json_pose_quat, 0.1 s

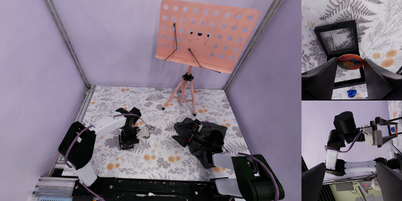R 253 -116 197, 51 86 -1, -25 14 -96, 84. L 238 166 61, -10 -11 -99, -99 -13 11, 42. Camera -105 18 875, 64 2 -77, 4 -100 1
{"right": {"position": [0.253, -0.116, 0.197], "rotation": [0.699, -0.651, 0.284, -0.087], "gripper": 0.084}, "left": {"position": [0.238, 0.166, 0.061], "rotation": [0.074, 0.752, -0.655, 0.000], "gripper": 0.042}}

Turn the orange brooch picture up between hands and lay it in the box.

{"right": {"position": [0.254, -0.117, 0.197], "rotation": [0.698, -0.651, 0.283, -0.092]}, "left": {"position": [0.245, 0.181, 0.052], "rotation": [-0.006, 0.776, -0.630, -0.040], "gripper": 0.000}}
